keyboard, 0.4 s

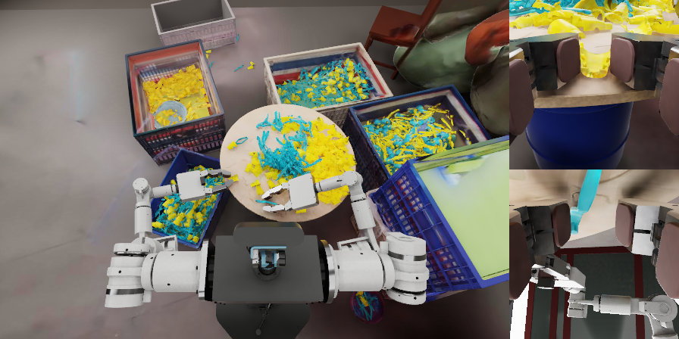R 42 1334 491, -82 57 -5, 6 -1 -100, 50. L -143 1335 636, 94 17 29, 29 0 -96, 28. Camera 1354, -1 89 46, 100 1 0

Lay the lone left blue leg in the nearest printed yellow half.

R> a1 r2 s5 x1 L> x1
